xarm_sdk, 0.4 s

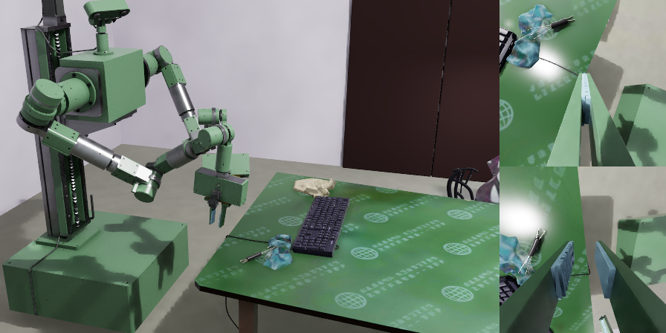R 573 -259 121, -12 1 -99, -99 10 12, 25. L 548 -95 119, 18 -47 -87, -93 -37 0, 0. Base. Head -25 50. Camera 1135 -1772 884, -27 90 -34, 96 29 0
right.set_servo_cartesian([572.5, -258.9, 120.8, 172.8, 0.0, -96.0])
right.set_gripper_position(246)
left.set_servo_cartesian([548.1, -95.4, 118.6, -180.0, -30.1, -68.5])
left.set_gripper_position(0)
base.move(0.0, 0.0, 0.0)
head.move(-24.9, 50.0)

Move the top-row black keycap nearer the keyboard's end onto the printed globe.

right.set_servo_cartesian([572.6, -259.0, 120.8, 172.9, 0.0, -95.9])
right.set_gripper_position(242)
left.set_servo_cartesian([548.1, -95.4, 118.6, -180.1, -30.0, -68.3])
base.move(18.8, 4.6, 0.5)
